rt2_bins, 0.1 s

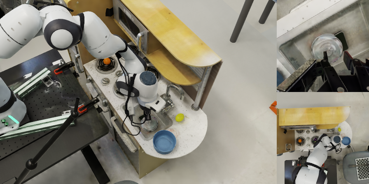R 569 -237 92, 2 3 -100, 41 91 3, 37. Camera 191 -794 1363, 28 46 -84, 86 -51 0

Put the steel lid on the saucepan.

0 128 126 127 127 127 122 147
